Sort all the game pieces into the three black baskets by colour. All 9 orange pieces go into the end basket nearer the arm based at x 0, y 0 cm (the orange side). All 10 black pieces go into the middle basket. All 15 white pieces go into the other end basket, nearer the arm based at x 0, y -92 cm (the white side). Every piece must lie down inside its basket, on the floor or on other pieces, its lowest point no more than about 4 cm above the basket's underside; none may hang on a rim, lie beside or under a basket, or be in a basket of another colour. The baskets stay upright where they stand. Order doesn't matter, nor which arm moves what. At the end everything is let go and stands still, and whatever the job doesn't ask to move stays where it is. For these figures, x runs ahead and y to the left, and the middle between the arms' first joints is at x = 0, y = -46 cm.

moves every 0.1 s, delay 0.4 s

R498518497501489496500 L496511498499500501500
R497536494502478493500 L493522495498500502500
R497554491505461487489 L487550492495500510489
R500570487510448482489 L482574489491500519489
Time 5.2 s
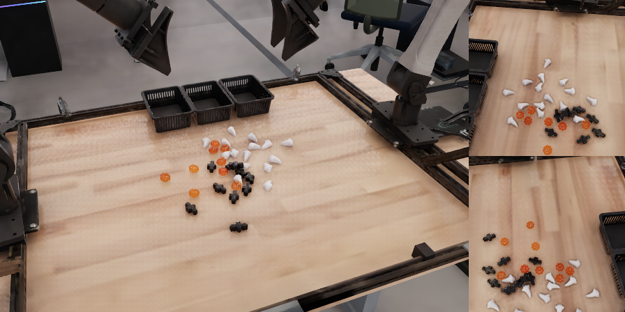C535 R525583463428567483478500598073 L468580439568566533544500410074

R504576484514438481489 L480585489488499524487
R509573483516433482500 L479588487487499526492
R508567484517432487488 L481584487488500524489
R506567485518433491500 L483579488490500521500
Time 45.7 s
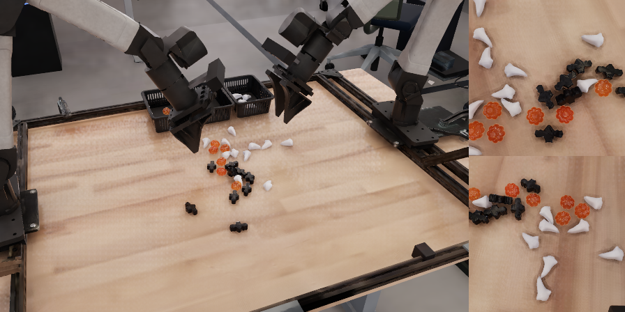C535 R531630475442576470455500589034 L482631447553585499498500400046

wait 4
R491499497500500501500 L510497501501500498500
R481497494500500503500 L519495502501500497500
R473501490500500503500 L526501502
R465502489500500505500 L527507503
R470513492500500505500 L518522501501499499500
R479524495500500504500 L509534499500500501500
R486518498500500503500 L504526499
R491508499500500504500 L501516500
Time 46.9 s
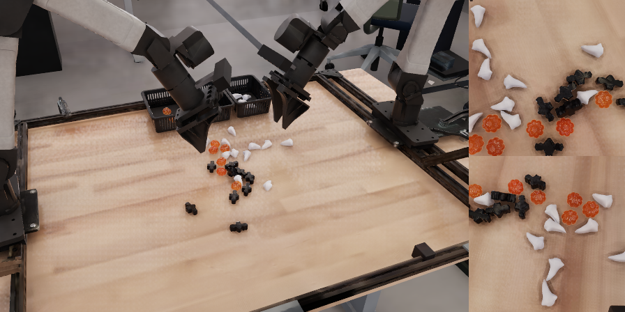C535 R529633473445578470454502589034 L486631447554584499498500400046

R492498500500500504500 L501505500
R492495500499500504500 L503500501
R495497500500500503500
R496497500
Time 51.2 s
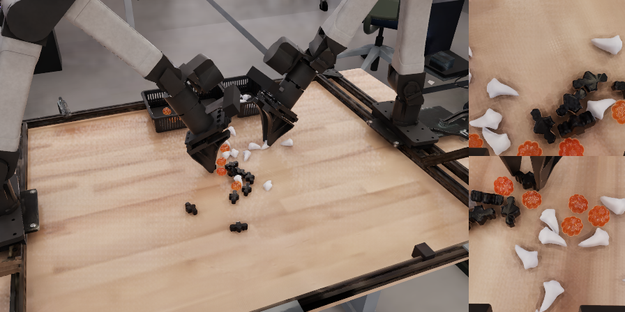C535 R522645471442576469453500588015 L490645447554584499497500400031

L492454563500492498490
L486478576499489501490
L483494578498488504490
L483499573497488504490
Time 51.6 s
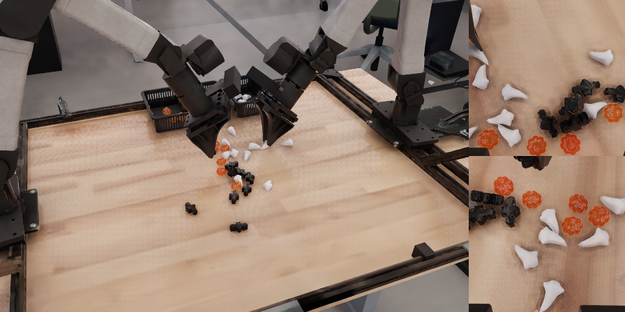C535 R522645471442576469453500588015 L490632450555584499499499400031

L487494571497488502490
L491490573498488499490
L494489575499488498490
L495511567500489498490
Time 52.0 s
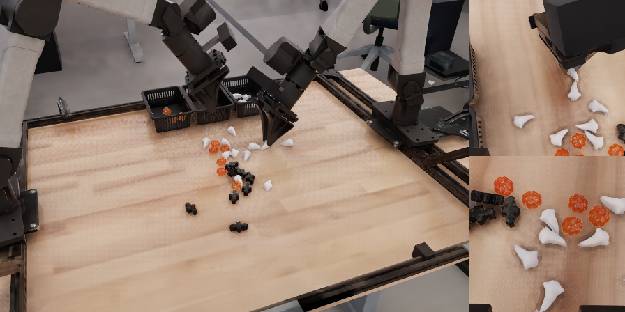C535 R522645471442576469453500588015 L488623478557582509516500401031

L498533557500490499490
L496554528497494502490
L499562510496498503490
L501546499497500503490
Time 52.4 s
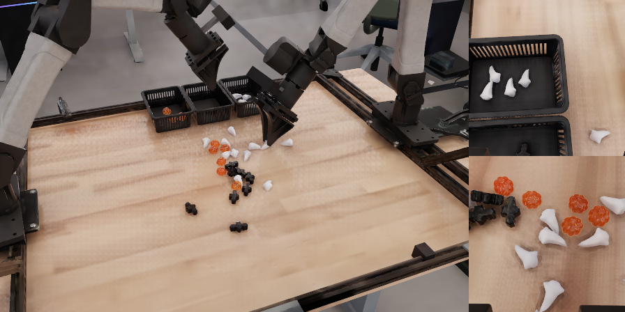C535 R522645471442576469453500588014 L487621506557580519530500405031

L504526502
R499481501499500501490 L507507506504500498514
R497461501499500503490 L505505504503500499512
R501439507 L503502501502500500512
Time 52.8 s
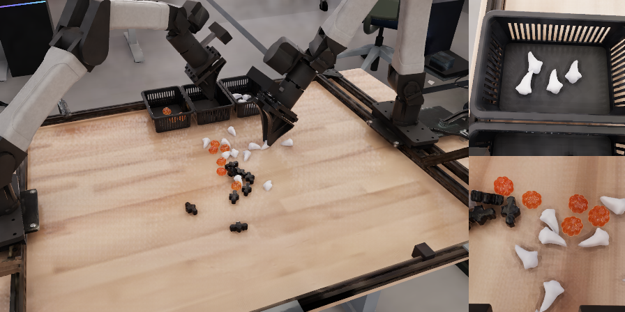C535 R522645471442576469453500588014 L485638516554582518537496407031

R501421513500499504490 L503498500
R509431539501501501490 L503476501503501499500
R524453559503502496490 L502455502504501498500
R529485576503502489490 L498433499505499498500
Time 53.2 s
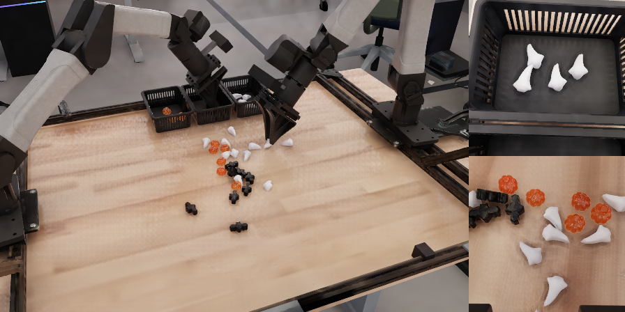C535 R524641470443576469453501588014 L485642517554582519538497407043

R527503577502501484490 L495415497506498498500
R498502568501498487490 L484421474505494500500
R473497560501497491490 L475431456506490501500
R458509549503496497490 L466452436504486502500
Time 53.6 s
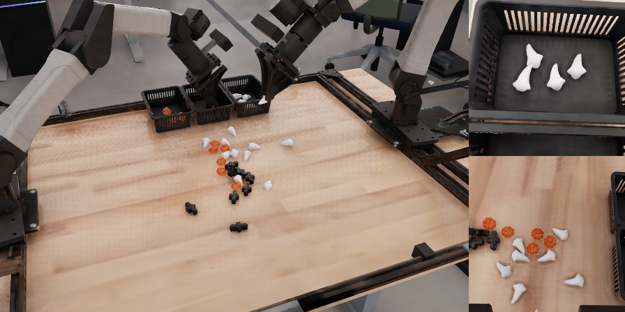C535 R522619485436572473459497591014 L485639516554582519538496407042

R454524540505497501490 L468468436506484501500
R475543521503498499490 L473480441507481500500
R488552510502499498490 L474487444507478499500
R494538507 L480487443506475499500
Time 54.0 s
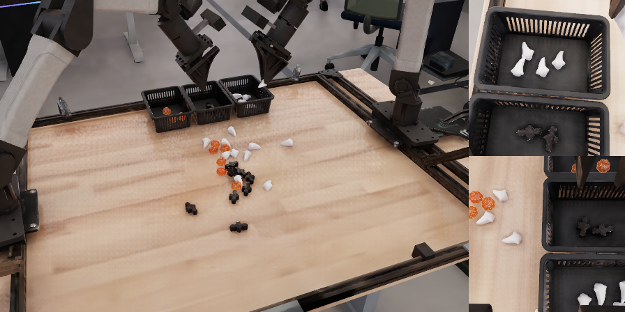C535 R520622510444580477465502594014 L478624505550584520543496410042

R494525506503500502490 L485485440506473498500
R492511507504500504514 L493486435505472499500
R491502508504500504512 L495490430503471501500
R494497506503500503512 L505492431501470501500
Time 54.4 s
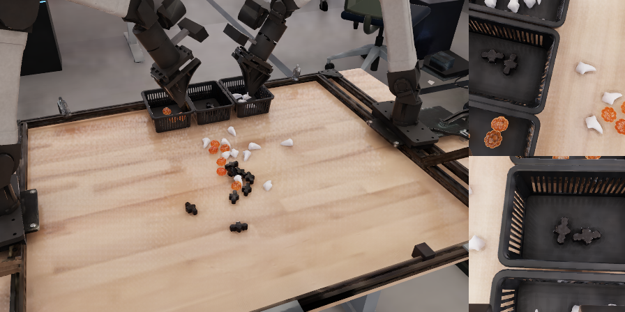C535 R513636515449582476463505593014 L466623479541588525556498417042

R497495505503500501500 L510495432500468501500
R497474506503499503500 L521499436499468501500
R496452508504499504500 L530502439499468502500
R497430502504508503500 L544502448499469501500
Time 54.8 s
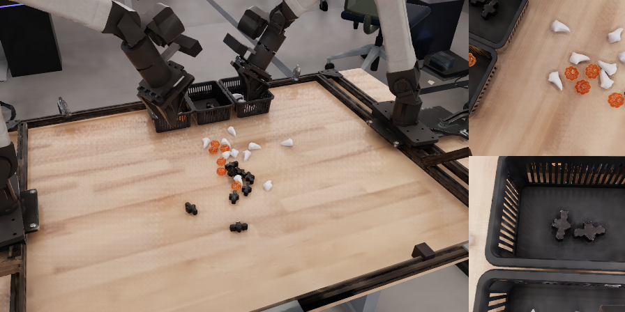C535 R512641516447582476463503593028 L465622454533589533572500430042

R496411497505518503500 L553501454499471500500
R494428478503537500505 L554502463500474499500
R494455459500552496505 L553503468500476500500
R498490450496563489508 L539511481501482500500
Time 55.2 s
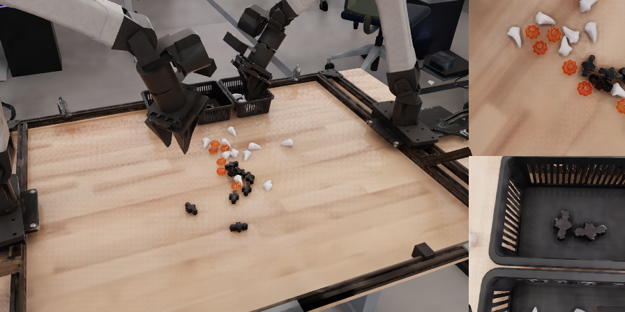C535 R512637516448582476463504593026 L475623430521591536585500448042

R501509455494571486500 L525518492501487501500
R501510465494577487507 L505512501502492502500
R498505469495580490500 L499503504502495501500
R497507466496578493507 L500494505502497499500
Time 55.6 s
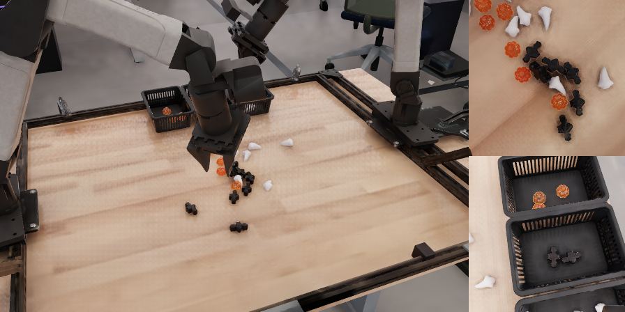C535 R508617506442581495491499600031 L497627415514592537594499466042

R498511461496576494505 L502491505503498498500
R501524474498557495500 L502491505503499498500
R504534491500540496500 L502491505503499498500
R508524504502524497500 L502491504
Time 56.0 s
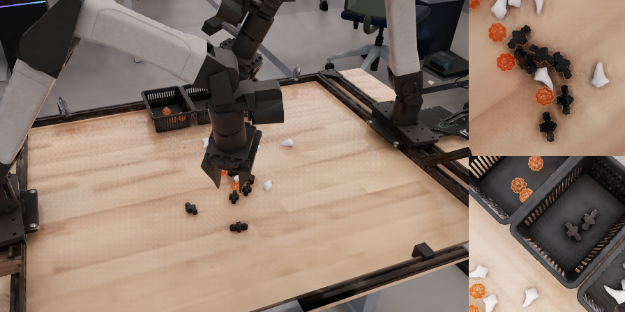C535 R505621488460589521553504585038 L500633413509593537596501474042

R505510510503515499500 L502492503
R503501509503508500500 L502492502
R502499508502505500500 L501493501
R503499508502503499500 L501494500
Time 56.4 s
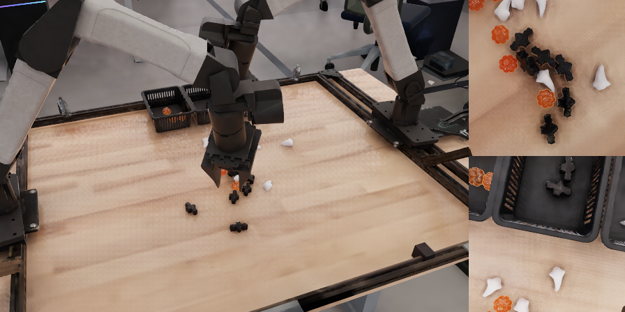C535 R503629476479592533588502548042 L500633413508592538597502475042

R503499507502502499500 L501495500
R503499506 L501495500
R502499503 L501497500
R501499501
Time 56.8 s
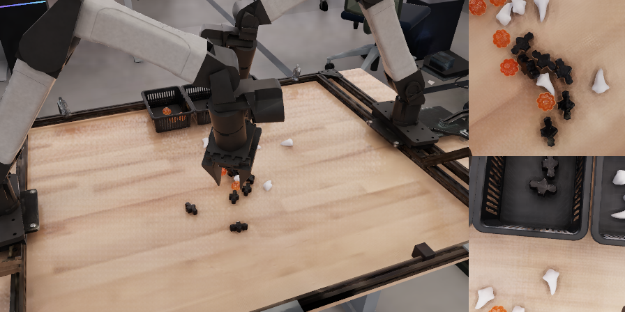C535 R503630477482592535591503541042 L500632414509591539597502475042

hold
hold
hold
hold
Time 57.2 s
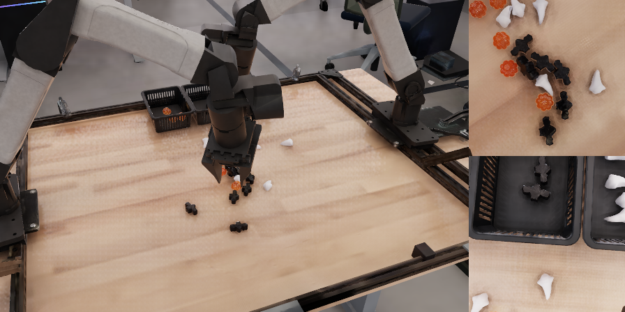C535 R503630478483592537592501539042 L500630414510591540597500475042

R497499506 L502501505
R494500512 L503502511499501500500
R492506517 L504509515
R490513518 L503517516498503501500
R489524513499497501500 L504529511498504502500
R489533508499496501500 L503541505498504502500
R492533502499496501500 L500546500498504504500
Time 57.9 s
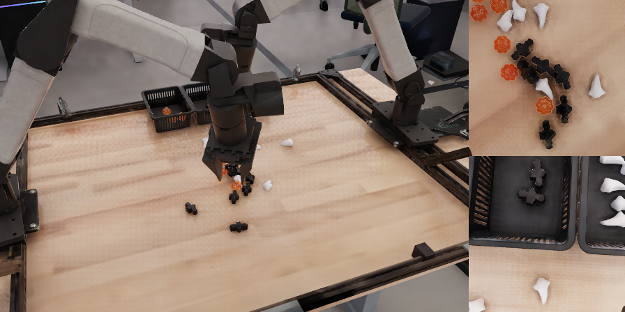C535 R504630481484592537592500538042 L501630416510591540597500476042

R494530499499496501500 L496549497498504505500
R493521497498497502500 L497541495498504505500
R492515497498498503500 L498534495498503504500
R492512497499498503500 L499528496499502503500
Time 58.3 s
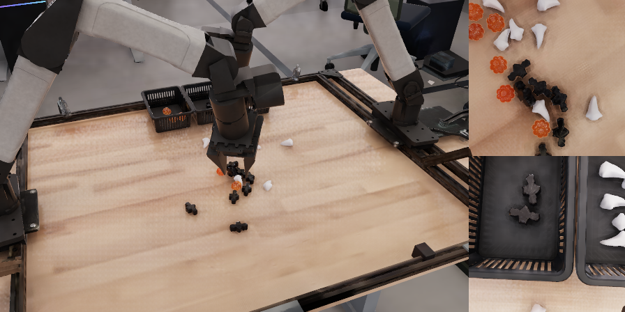C535 R502636486485591538593500537042 L503632421513591540597497477042

R495511496 L497527496499502503500
R497510496 L495525495499502504500
R498509497 L493524496499502504500
R498507497 L493523496499502505500
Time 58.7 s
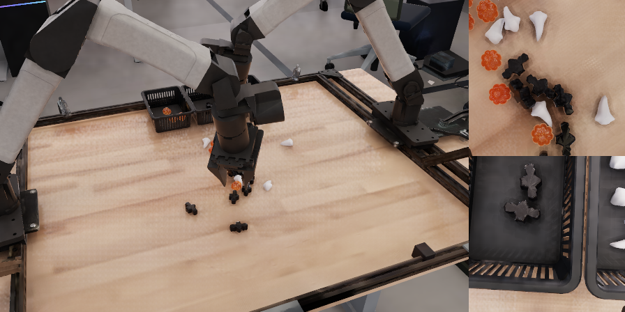C535 R502642487484591538592500538042 L503639421512591540597498476042

R498507497 L493523496499501505500
R499507497 L493522496499502505500
R499507497 L493520497499501505500
R500506497 L494513497499501503500
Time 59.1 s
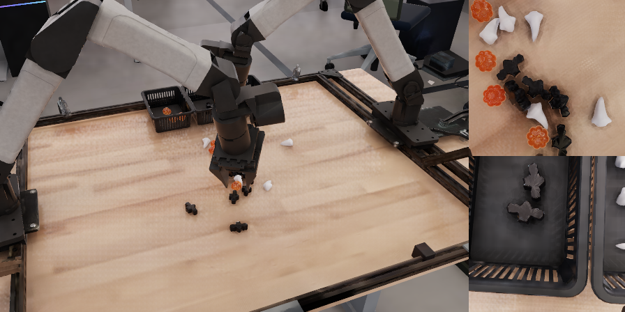C535 R501643487483591538592501538042 L504640422513591540597496476042

R500504497 L498504498
R499501497 L501499498
R499500498 L503497499
L503497499
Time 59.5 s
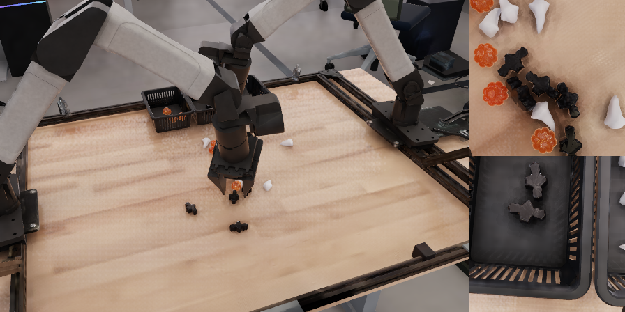C535 R501644487483591538592501539042 L502645421510591540597500476042

L502497499
L501497499
L501497499
L501497499
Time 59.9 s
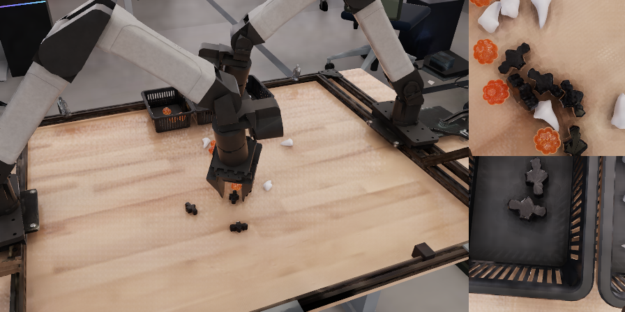C535 R501645486483591537592501540042 L501646421509592539597501475042

L501497500
L501497500
L501497500
L501497501
R500499500500501500460 L501497500500500500460
R500499500500501500460 L501497500500500500460
R500499500500501500472 L501497501500500500472
R500500500500501500485 L501497500500500500483
R500499500500501500485 L501497500500500500483
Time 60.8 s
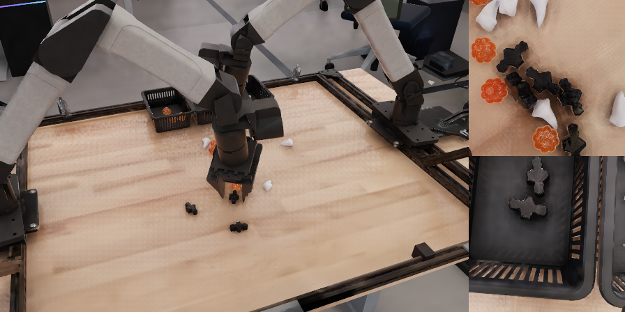C535 R501645486483591537592502540035 L502646421509592539597501475035

R500499500500501500485 L501498500500500500483
hold
hold
hold
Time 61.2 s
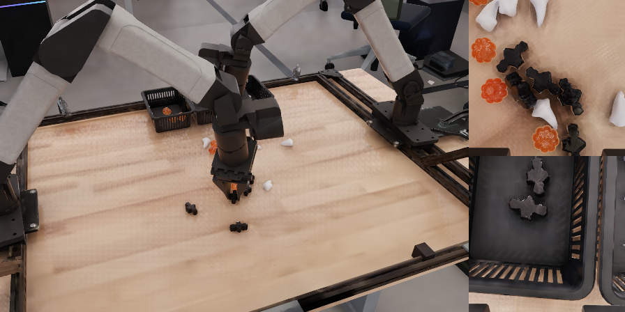C535 R501645486483591537592502540016 L502646421509592539597501475018

hold
hold
hold
R497478497500500502490 L502485500500500498490
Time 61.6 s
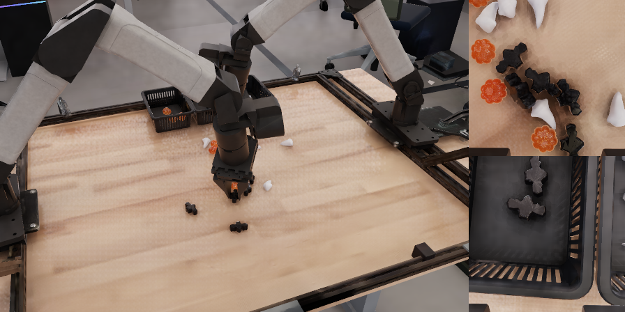C535 R501645486483591537592501539016 L502645421510592539597501475018

R496457493500500503490 L504471499500500497490
R500433490499495503490 L504466498500500497490
R506414487499490503490 L504465498501500497490
R514418509498476502490 L498467501501501498490
R520432533498463500490 L490470504501502501490
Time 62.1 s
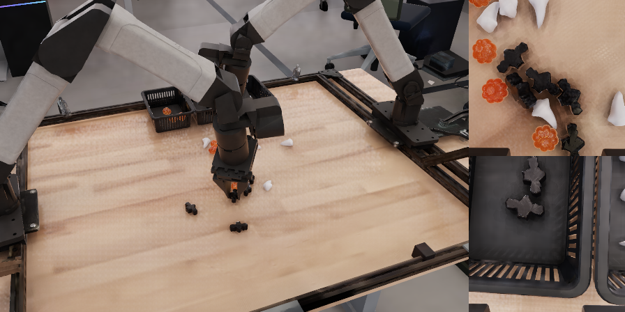C535 R501644486484592537592501539016 L502645421509592539597501475018

R526462557499448496490 L486470508501502502490
R528486573501438493490 L486467510
R527504573501429490490 L483475518501503500490
R522509566499422490490 L478485526501504500490
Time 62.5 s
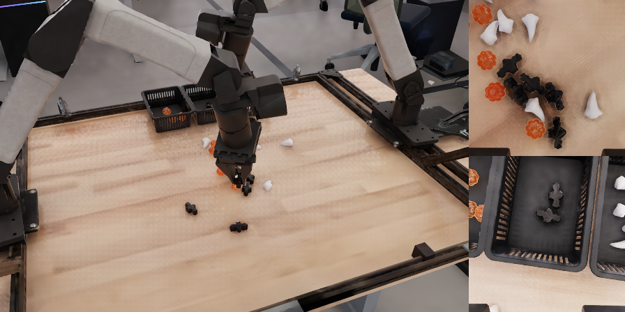C535 R500623485476591533587505549016 L504634420513591539597497474018

R513528554499425493490 L472491532501506500490
R507550545500429495490 L471496534501507501490
R504560526500447497490 L475498535502508500490
R499560512500465500490 L480497536503510498490
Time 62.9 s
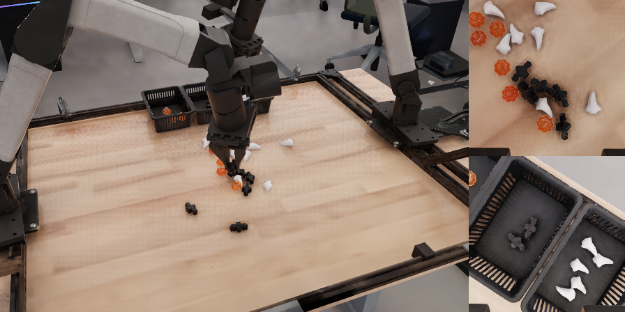C535 R509617510472594517555501583016 L500625422514591539596497471018

R494544502500479503490 L481498537504510497490
R489529501501488505490 L482499538504511497490
R489514502502493506514 L485499539504511497490
R491507502502495505512 L488498540504512497490
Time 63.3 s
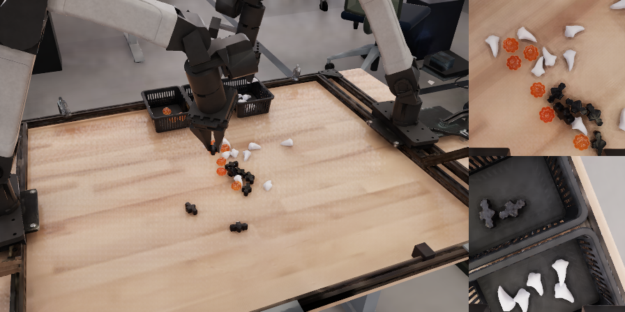C535 R514631526476597499502502600016 L490623433515591539594499467018

R495502500501496504512 L489498541504513497490
R498499499500497502500 L489498541505513498490
R499477499501497503500 L490500557505516498490
R499455500502497504500 L491502573506519498490
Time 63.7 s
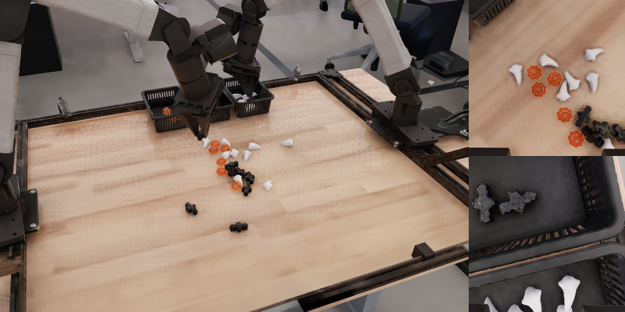C535 R513640526475597496491502600023 L484622445519590540591499460018

R507435498502497505500 L494500586507522497490
R513419496502498507500 L500500591508524496490
R540433486502500510500 L506503585506525497490
R563456475501501510500 L508506577503526499490
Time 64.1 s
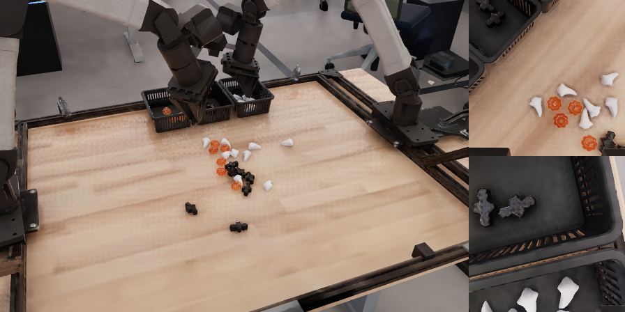C535 R512639526475597495490502599028 L479620460525588540587498450018

R584485467499503509500 L513511575502524500490
R584500466498505510500 L515518571500523500490
R566506458500505513505 L514539558499519501490
R553505448501506516505 L512559546498516501490
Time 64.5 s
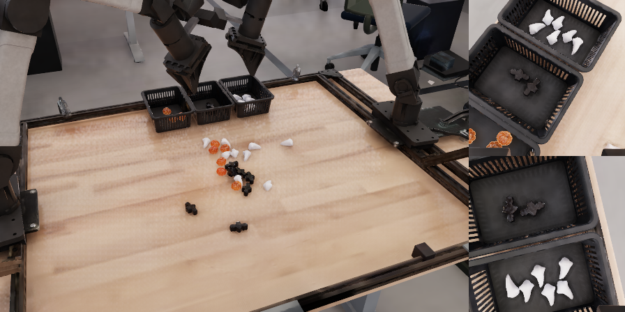C535 R518620524468595497490499599028 L476617491535583542578499437018

R524503434501506517506 L503574522495511504490
R503504424501506516500 L500579508494507505490
R481508423500508514500 L498563500495504504490
R472513428499512512500 L501546501498503501490
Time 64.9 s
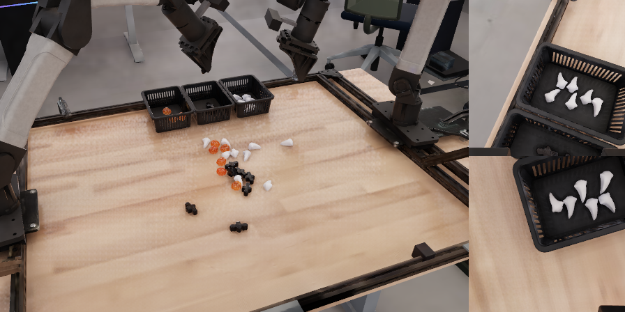C535 R549621510464593497496502600030 L484617518548578541564501423018

R470520450499515510500 L501530503500502500514
R469525469499516509500 L501523504500501500512
R477519490500515508500 L500520502499500500512
R484509499500511508500 L498518501
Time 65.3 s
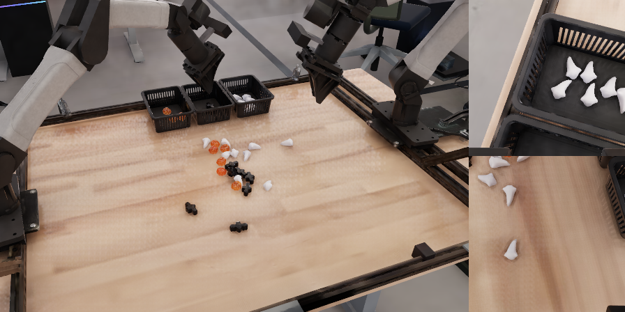C535 R552623483453588495490501599033 L483635521547582534559500419018

R489499501500506508500 L498497500499500500500
R493498502500503506500 L497476501501500500500
R497499502500502504500 L496454497
R499500502501501503500 L495436493501501499500
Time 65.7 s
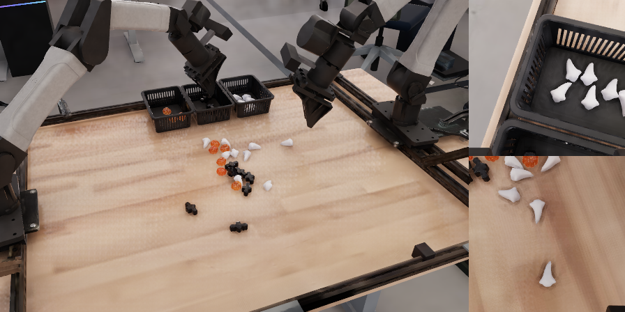C535 R546631471451587499500501600033 L484636522548581535558500419029

L497444468501505500500
L500458443500509500500
L501481421498512502500
L509497418500515501500
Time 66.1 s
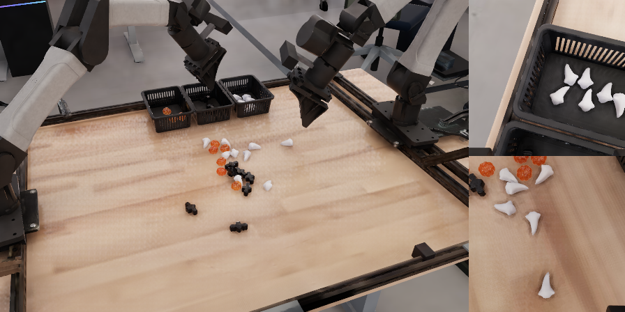C535 R544630471448585501503501600033 L484630522548580535558500419029

L511508423501516499500
L508512427502515499500
L506510432502514499500
L506507434503514498500
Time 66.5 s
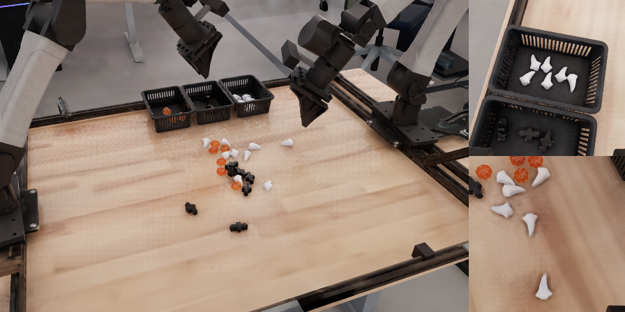C535 R544630472446584502504500600033 L483616503550582529551500414029

L506505434503513498500
L504508432503511499500
L505513435502509500500
L506518438502507500500
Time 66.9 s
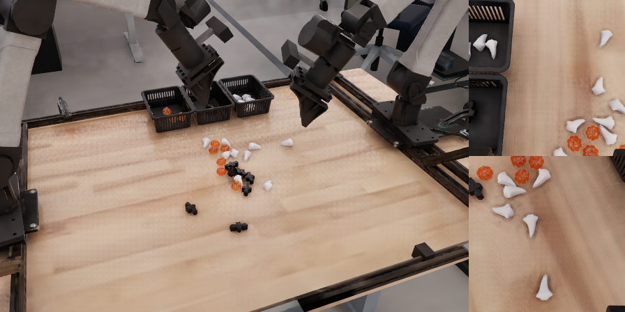C535 R544630472446584502504500600033 L484620475551584517535498406029

L509525457501503500500
L509529474
L508521493502496498500
L504516504502495498500
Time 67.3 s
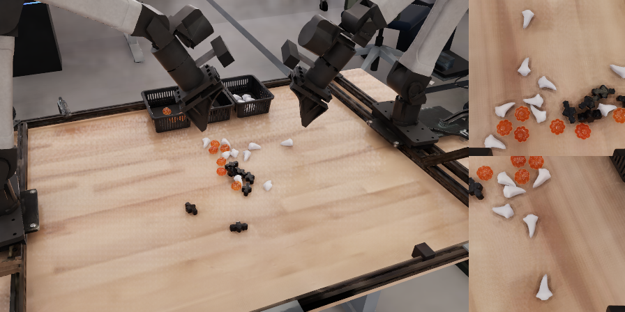C535 R544630472446584502504500600033 L485623450552585509518499402029

L501513506501495500500
L498513505500496501500
L497514503499496502500
L496514503499496502500
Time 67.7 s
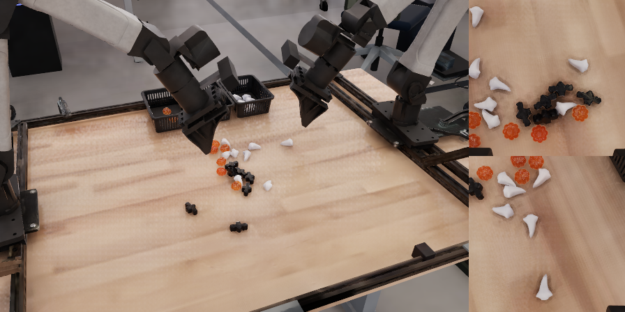C535 R544630472446584502504500600033 L488627439554584506513499401029

L496514502499497502500
L495511501499498502500
L497505501
hold
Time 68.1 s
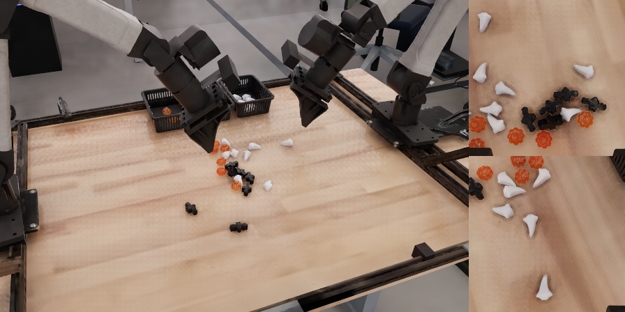C535 R544630472446584502504500600033 L489627440555583508514500401029

L501498501
hold
hold
hold
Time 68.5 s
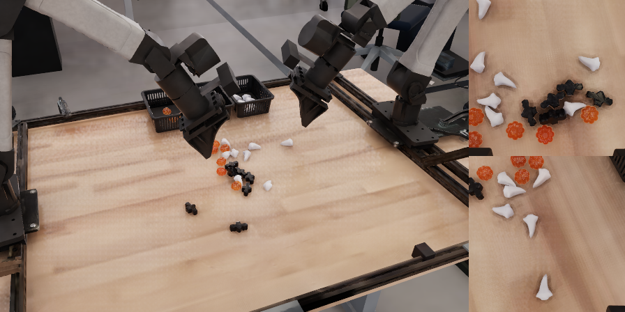C535 R544630472446584502504500600033 L488631440553585509517500401029

R493500499499499501500 L509497503501500499500
R485500498499498502500 L519495505502499498500
R477504498499498502500 L525501506
R469507498499498503500 L528505506502499498500
R471517499499499504500 L520520502500500499500
R475524500499500505500 L511532498499502501500
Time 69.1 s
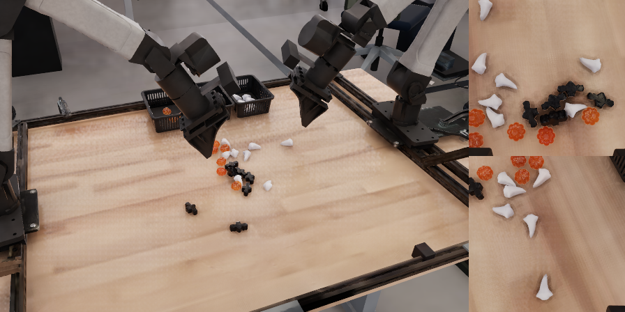C535 R544630472446584502504501600033 L488631440553584509517500401029

R480517499499500505500 L506525498
R487510500499500504500 L504514497
R487500500499500505500 L504503497
R487497500499500505500 L506498497
